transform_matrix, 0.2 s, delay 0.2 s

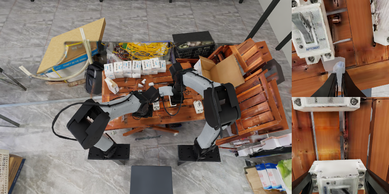R 293 -105 45, 2 14 -99, 99 13 4, 68. L 201 55 35, 17 -6 -98, -6 -100 5, 9. Camera -136 36 883, 46 1 -89, 2 -100 0
right matrix: -0.134 0.991 0.018 0.293 0.981 0.131 0.140 -0.105 0.137 0.037 -0.990 0.045; gripper: 0.068
left matrix: 0.984 -0.063 0.168 0.201 -0.053 -0.997 -0.064 0.055 0.172 0.054 -0.984 0.035; gripper: 0.009

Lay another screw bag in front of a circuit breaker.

right matrix: -0.128 0.991 -0.028 0.283 0.983 0.131 0.129 -0.108 0.132 -0.011 -0.991 0.018; gripper: 0.062
left matrix: 0.987 -0.044 0.156 0.199 -0.045 -0.999 0.003 0.071 0.156 -0.010 -0.988 0.019; gripper: 0.003
